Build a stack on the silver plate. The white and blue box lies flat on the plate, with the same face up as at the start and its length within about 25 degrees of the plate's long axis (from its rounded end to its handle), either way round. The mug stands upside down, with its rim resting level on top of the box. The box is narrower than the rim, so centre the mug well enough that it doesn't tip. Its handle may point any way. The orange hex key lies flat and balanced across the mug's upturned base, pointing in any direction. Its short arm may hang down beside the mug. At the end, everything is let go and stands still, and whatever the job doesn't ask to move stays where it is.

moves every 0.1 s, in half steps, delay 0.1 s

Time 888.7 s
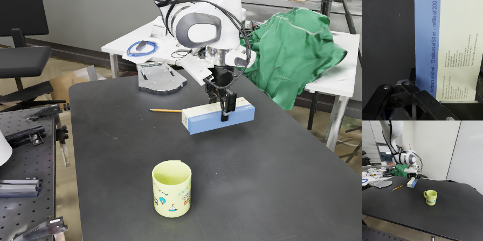C532 R526632474500600502459498591072e435498442

R398480654494422499490
R405488646494416499490
R411490643494412499490
R416494643495410497490
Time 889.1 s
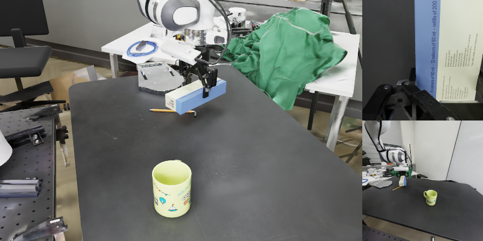C532 R509629503499600502423498564072e429494449

R419496645495410497490
R423498650495410497490
R427502656495410497490
R433512662495414497490
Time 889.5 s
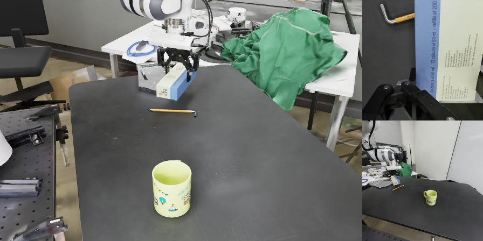C532 R495627523499600502404498529072e426495454

R438520665495418497490
R442532665497426498490
R446538667498434496490
R461550641498450496490
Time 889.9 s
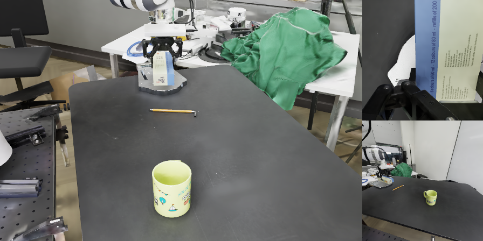C532 R482627547499600501401499488072e425499462

R474558614498464496490
R496566571495480497490
R512568539495490497490
R522552517496496495490
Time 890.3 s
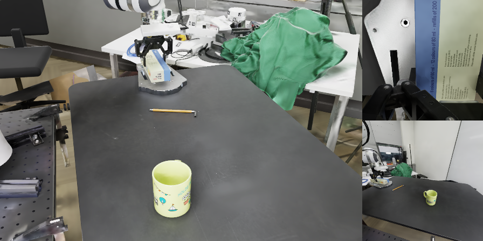C532 R474633563498600501404499471072e425508470

R525536509496498495490
R523520508499498495490
R521512507499498495490
R519512506499498495490
